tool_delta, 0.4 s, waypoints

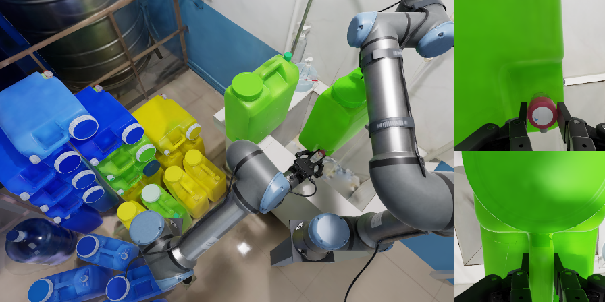R 478 665 626, 1 100 0, -62 0 78, 23. L 396 985 500, 78 0 63, 63 11 -77, 32. Camera 1082, -1 89 47, 100 1 0

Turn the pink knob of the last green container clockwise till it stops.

R500500500500500500477 L499502499500500523468
